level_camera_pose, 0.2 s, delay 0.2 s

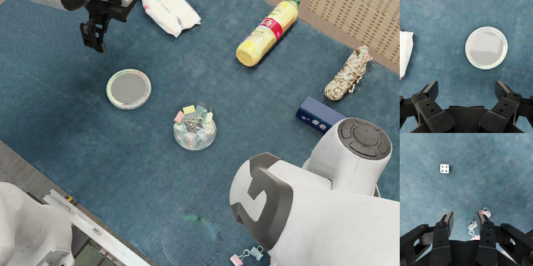R 176 816 179, -9 99 -12, 18 -10 -98, 36. L -192 771 588, 0 100 0, -43 0 -90, 85. Camera 902, 0 91 41, 100 0 0
R544704295491599488518490402036 L452693397500600500457500410085

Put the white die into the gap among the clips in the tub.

R556706302487599497506497400036
